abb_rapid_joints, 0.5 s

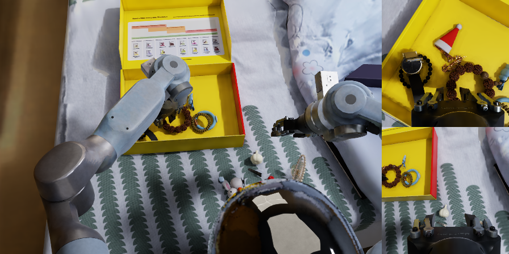R joints 12 13 -51 122 150 -27 62, 420 -252 179, 31 15 -94, -18 -96 -22, 57. L joints -11 -83 55 -51 -149 22 -74, 606 13 26, 12 5 -99, 34 -94 0, 31. Camera -41 104 1223, 46 -12 -88, -25 -97 0
T_ROB_R: MoveAbsJ [12.0,13.1,-50.8,122.1,149.6,-27.3,61.5], vmax, fine, tool0;
T_ROB_R: g_MoveTo 57.4;
T_ROB_L: MoveAbsJ [-10.6,-82.9,55.1,-51.4,-148.7,21.7,-74.5], vmax, fine, tool0;
T_ROB_L: g_MoveTo 31.2;

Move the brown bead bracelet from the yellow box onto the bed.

T_ROB_R: g_MoveTo 58.2;
T_ROB_L: MoveAbsJ [-10.1,-83.4,55.5,-50.2,-148.0,22.1,-73.4], vmax, fine, tool0;
T_ROB_L: g_MoveTo 31.1;
